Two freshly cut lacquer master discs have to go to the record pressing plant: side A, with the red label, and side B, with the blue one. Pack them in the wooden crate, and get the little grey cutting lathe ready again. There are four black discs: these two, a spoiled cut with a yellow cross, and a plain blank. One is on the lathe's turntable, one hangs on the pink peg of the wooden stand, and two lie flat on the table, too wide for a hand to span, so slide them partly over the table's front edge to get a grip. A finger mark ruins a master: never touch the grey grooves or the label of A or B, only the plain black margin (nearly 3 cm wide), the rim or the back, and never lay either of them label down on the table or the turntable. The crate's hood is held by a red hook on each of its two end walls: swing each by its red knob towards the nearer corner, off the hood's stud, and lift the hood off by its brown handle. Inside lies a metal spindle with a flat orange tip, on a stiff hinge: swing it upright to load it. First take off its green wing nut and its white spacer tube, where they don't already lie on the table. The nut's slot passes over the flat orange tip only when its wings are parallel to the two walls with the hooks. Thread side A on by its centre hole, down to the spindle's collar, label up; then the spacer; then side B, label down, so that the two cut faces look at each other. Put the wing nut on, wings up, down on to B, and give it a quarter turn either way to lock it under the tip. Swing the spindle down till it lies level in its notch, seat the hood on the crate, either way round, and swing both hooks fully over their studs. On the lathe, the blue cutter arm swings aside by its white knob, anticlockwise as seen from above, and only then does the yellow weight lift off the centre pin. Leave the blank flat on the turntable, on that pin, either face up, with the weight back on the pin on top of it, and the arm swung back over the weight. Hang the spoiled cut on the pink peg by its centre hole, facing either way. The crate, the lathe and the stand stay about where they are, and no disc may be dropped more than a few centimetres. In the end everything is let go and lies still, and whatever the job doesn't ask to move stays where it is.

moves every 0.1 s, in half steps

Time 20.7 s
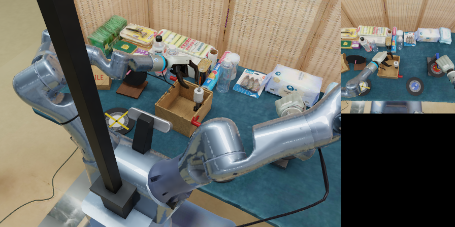C549 R605693404518598500497501600048e589596331 L525691452558568456560500580051e415636436

hold
L505510497
L513518491500502500500
L525532478
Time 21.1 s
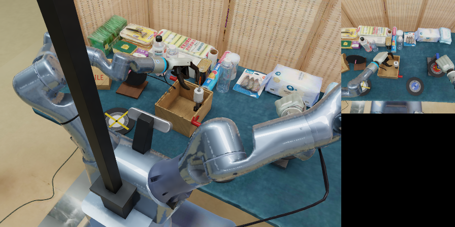C549 R605693404518598500497501600048e589596331 L527694451558569456560500580051e417638436

L532540474500506500500
L528536476
L520526483
L511512487502502499467
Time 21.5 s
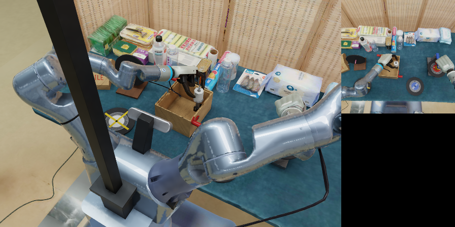C549 R605693404518598500497501600048e589596331 L531699447557568455562500579051e421644435

L503504496500500500467
L500502500500500500488
L500502500500500500492
L500502500500500500492
L500502500500500500492
L500484500
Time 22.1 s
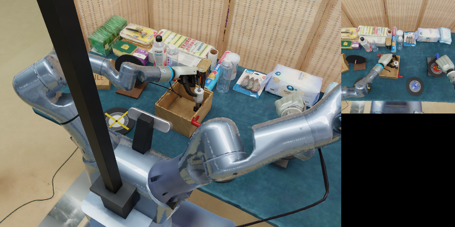C549 R605693404518598500497501600048e589596331 L532699447557568455562500578034e421644435

L498468501
L499446503
L499434503
L501430502
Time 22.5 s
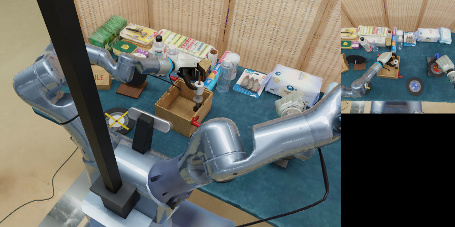C549 R605693404518598500497501600048e589596331 L531689447557568455562500578034e421636438

L501430502
L500430500
L499430503
L501432502
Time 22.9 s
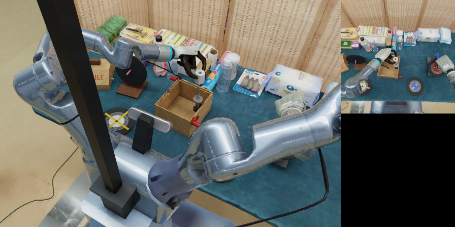C549 R605693404518598500497501600048e589596331 L531676447557568455562500579034e420623440

L500430500e502424504
L468456483495522498490e444426488
L439484464490546498490
L421540453489540497490
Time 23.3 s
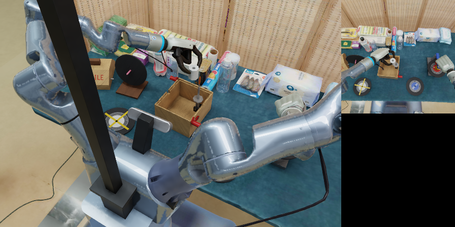C549 R605693404518598500497501600048e589596331 L523670443548567443576502565034e410613437

L426574444494528497490
L433602436496520500490
L445602438499514498490
L456606433501506497490
